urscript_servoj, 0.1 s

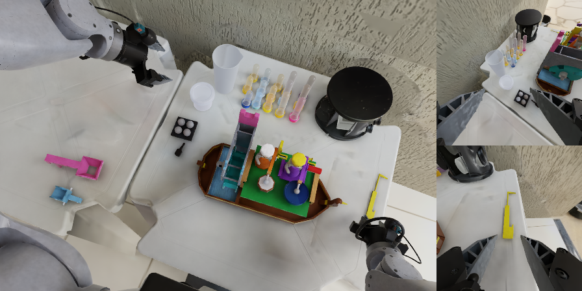R joints -34 -25 -33 -93 98 -25 -28, 380 -355 25, 70 -8 -71, -11 -99 1, 40. L joints -46 -39 82 -90 -83 -1 -30, 499 298 289, 45 -42 -79, -81 -56 -16, 82. Camera 100 12 897, 37 13 -92, 34 -94 0
servoj([-0.6004, -0.4312, -0.5738, -1.6248, 1.7069, -0.4412, -0.4938]) # right
rq_move(131) # right
servoj([-0.7949, -0.6748, 1.4263, -1.5634, -1.4416, -0.0107, -0.5192]) # left
rq_move(2) # left

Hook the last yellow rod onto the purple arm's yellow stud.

servoj([-0.6126, -0.4628, -0.5668, -1.5843, 1.7267, -0.4448, -0.4768]) # right
rq_move(135) # right
rq_move(0) # left
